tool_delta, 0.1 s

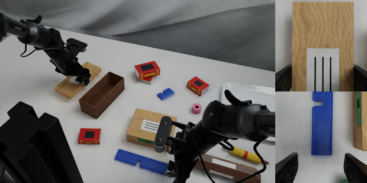R 90 560 292, -32 94 11, 32 0 95, 59. L -217 578 634, 18 94 29, 85 0 -52, 72. Camera 616, 0 72 70, 100 0 0

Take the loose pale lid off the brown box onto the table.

R500500500500500500501 L497500504500499500490
